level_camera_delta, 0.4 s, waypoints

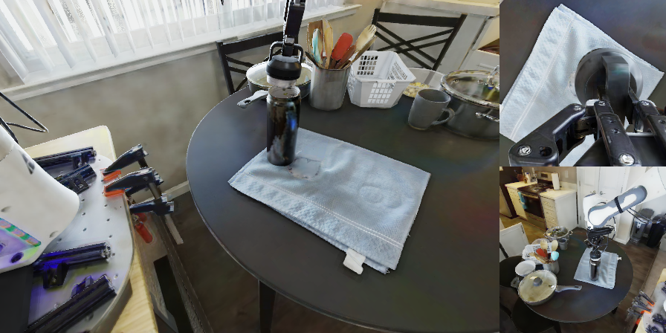R 70 175 544, -15 99 -8, 9 9 99, 20. Camera 482, -4 69 73, 100 5 0

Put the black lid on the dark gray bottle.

R504515498499501496480
